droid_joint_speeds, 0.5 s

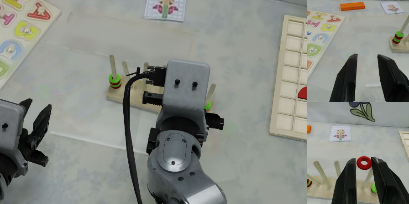R joints -45 10 14 -13 20 63 -38, 379 -10 130, 91 6 -42, 7 -100 1, 17. L joints -2 17 14 -43 -19 55 -4, 294 194 86, 91 -7 -41, -7 -100 0, 25. Camera 117 -24 711, 34 9 -94, 24 -97 0

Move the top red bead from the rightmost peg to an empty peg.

[-0.03, 0.00, 0.05, 0.11, 0.09, -0.12, -0.13, 0.96, 0.00, 0.00, 0.00, 0.00, 0.00, 0.00, 0.00, 0.70]
